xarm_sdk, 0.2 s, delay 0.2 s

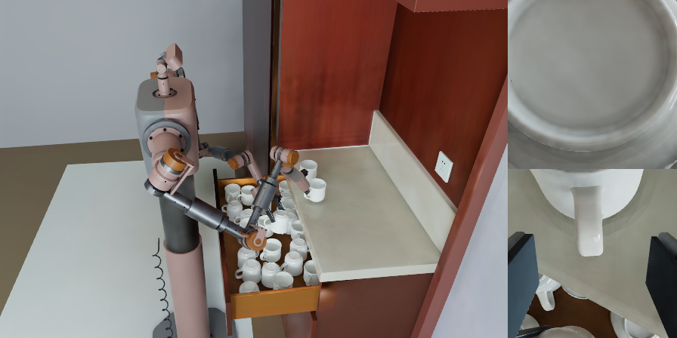R 527 -100 317, 48 29 -83, 45 -89 -5, 42. L 425 -91 172, 38 -54 -75, -69 -70 16, 72. Camera 111 -1554 1440, 12 82 -56, 99 -14 0
right.set_servo_cartesian([526.9, -99.8, 316.9, -176.7, -33.7, 24.9])
right.set_gripper_position(462)
left.set_servo_cartesian([425.1, -91.0, 171.8, 168.2, -39.6, -37.0])
left.set_gripper_position(785)

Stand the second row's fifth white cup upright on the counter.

right.set_servo_cartesian([511.0, -106.7, 319.2, -168.0, -29.1, 10.0])
right.set_gripper_position(458)
left.set_servo_cartesian([425.7, -90.4, 173.6, 152.6, -36.3, -21.0])
left.set_gripper_position(488)
